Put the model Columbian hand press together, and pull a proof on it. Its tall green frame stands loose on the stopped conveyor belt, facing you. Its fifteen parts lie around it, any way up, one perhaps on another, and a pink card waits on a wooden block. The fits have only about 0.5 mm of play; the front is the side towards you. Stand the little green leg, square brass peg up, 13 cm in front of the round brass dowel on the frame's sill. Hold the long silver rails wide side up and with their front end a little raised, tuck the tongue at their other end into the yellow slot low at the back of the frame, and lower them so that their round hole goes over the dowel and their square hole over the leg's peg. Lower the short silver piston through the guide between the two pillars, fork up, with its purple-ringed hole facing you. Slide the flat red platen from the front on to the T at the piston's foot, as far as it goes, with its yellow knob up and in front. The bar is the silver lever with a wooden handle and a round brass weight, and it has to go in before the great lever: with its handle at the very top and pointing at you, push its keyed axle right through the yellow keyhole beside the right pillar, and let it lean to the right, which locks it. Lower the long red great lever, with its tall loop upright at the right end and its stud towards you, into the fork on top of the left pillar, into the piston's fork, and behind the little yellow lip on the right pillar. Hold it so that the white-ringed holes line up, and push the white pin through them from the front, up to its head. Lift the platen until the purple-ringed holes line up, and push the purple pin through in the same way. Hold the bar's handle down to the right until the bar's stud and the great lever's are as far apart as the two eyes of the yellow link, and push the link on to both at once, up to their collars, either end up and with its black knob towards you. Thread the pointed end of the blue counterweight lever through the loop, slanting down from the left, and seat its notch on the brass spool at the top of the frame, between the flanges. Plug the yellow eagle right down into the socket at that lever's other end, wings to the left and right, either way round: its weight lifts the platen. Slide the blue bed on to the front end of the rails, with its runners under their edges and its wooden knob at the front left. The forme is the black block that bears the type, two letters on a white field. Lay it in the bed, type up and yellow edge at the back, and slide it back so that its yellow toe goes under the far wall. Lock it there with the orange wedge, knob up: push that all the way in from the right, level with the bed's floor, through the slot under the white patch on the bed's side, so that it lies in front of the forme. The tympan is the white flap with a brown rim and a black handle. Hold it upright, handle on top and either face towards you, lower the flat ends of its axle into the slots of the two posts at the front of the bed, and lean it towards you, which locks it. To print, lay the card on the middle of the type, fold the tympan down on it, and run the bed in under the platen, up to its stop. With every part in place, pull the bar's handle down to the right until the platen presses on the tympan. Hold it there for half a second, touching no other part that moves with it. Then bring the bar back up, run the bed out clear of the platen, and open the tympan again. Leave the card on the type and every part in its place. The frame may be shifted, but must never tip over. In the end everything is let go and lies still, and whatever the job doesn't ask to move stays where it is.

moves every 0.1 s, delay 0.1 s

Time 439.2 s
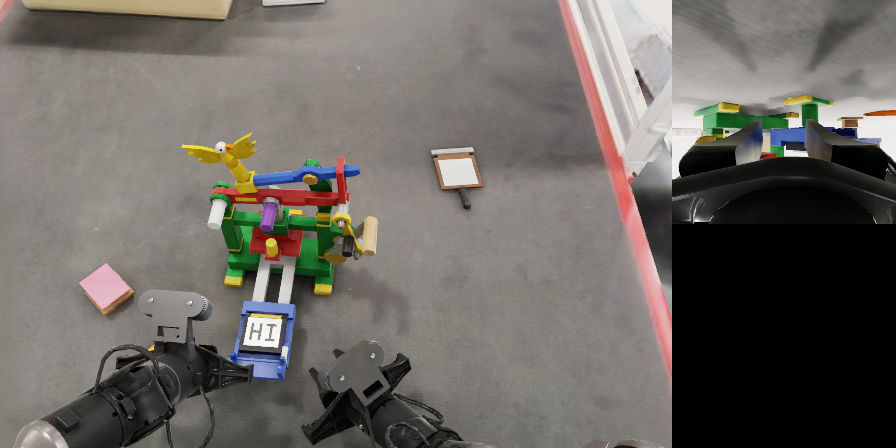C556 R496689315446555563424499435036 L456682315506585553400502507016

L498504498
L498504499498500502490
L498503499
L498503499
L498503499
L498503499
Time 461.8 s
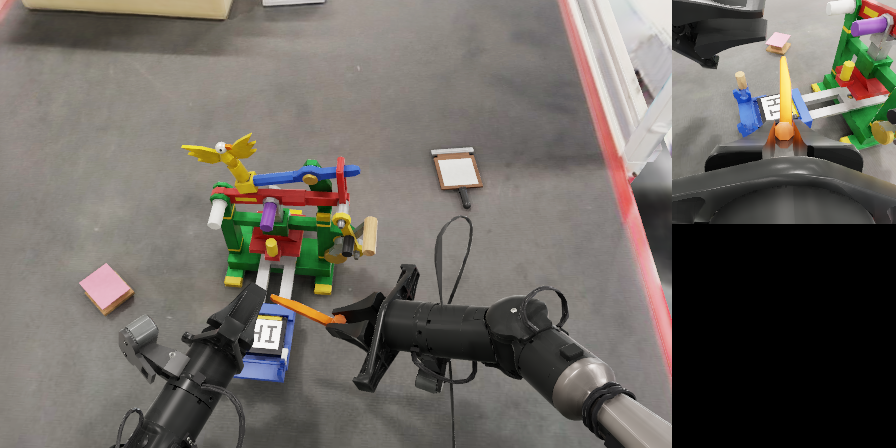C556 R500662318418547531535500594015 L477648322541506591468594509022

R521532484496490491490 L496498506497502511500
R520536485496489490490 L494498511496503515500
R519539487496487489490 L492497514495504519500
R515543494498486488490 L488497514495505523500
R510545501499486487490 L484498513494505525500
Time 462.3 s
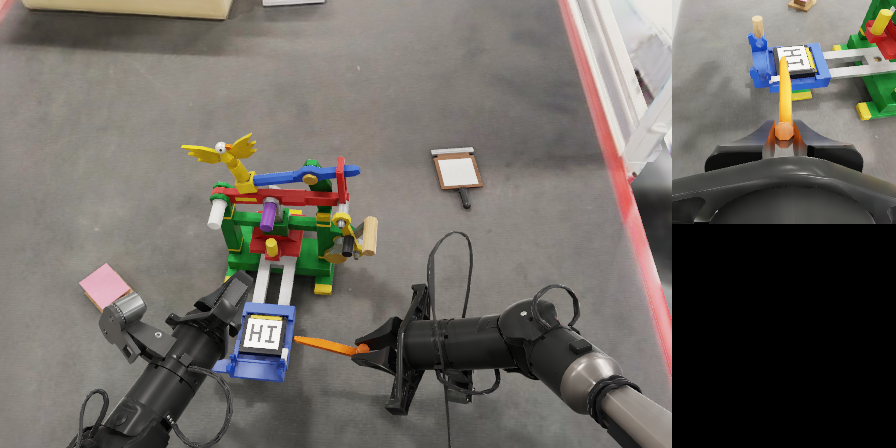C556 R508674312421559518521499598015 L473646326540515590452588506022

R505531504500490491490 L479499510494505525500
R503516504500495495490 L476500507494505525500
R502507501500498498490 L472500503493504525500
R501504500 L470501501493503525500
R501504500 L467502498492503524500
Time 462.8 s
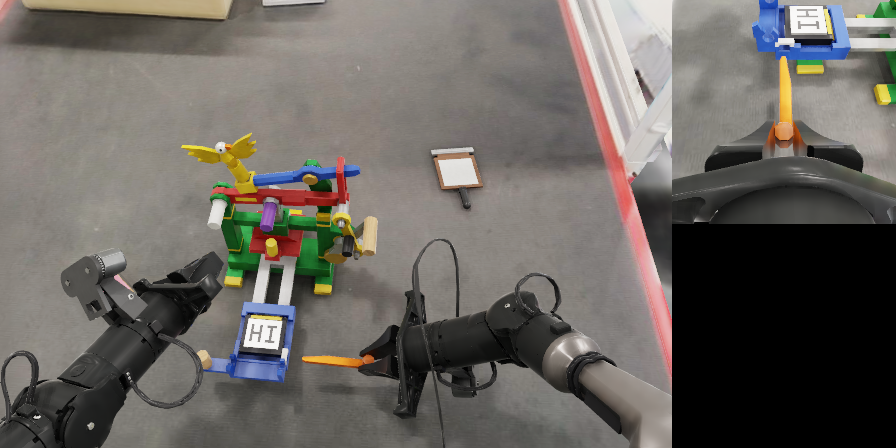C556 R510682313425565510511497599015 L460644330536535586424565505022

R501504500 L465502495491503524500
R501504500 L461503491490502524500
R501503500 L459504489489501523500
L472505491491501515500
L474505488491501514500
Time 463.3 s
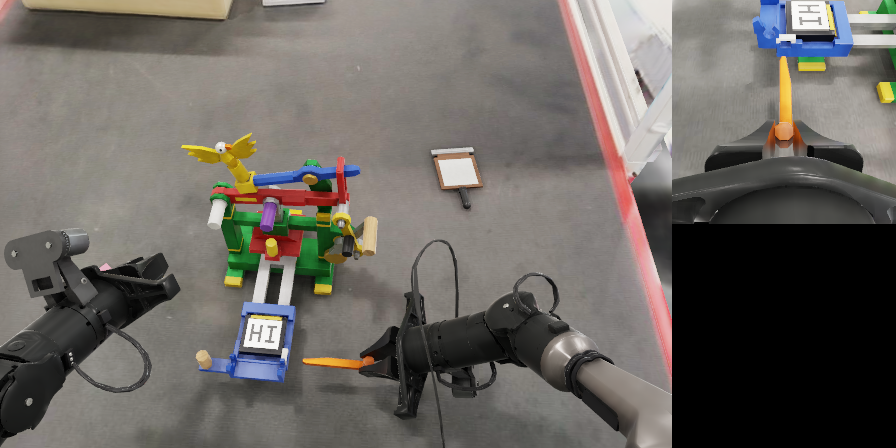C556 R510683313426566509511498599015 L445643329525550583408540503022

L470505485490500515500
L473504486490500513500
L471505483489499513500
L470505481489499512500
L471505480489499512500
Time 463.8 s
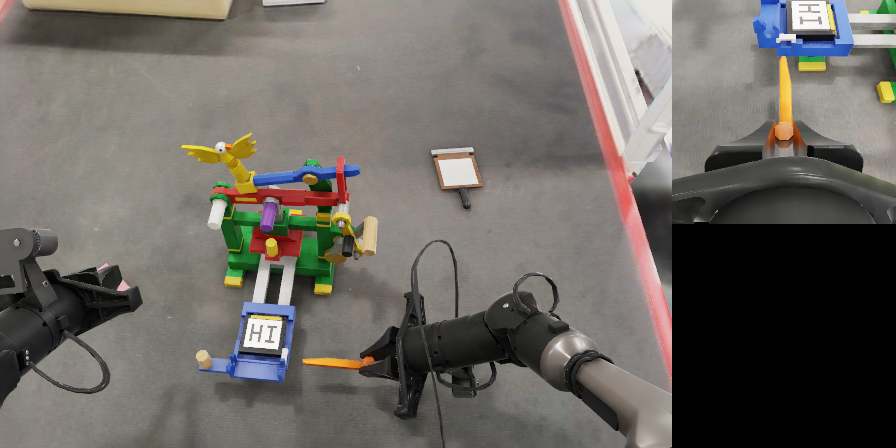C556 R510683313426566509511498599015 L432643324513561578402521500022

L481505485491500508500
L486507486491500506500
L488508486491500505500
L488508486491499504500
L490507487491499503500
